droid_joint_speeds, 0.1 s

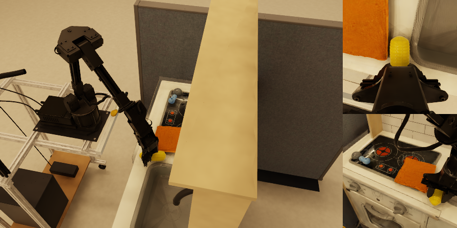R joints -30 14 28 12 52 -47, 245 -117 26, -2 18 -98, 15 -97 -18, 27. Camera 399 -572 753, -11 65 -75, 98 18 1

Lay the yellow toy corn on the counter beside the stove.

[0.00, -0.03, 0.05, 0.02, -0.07, -0.08, 0.21]
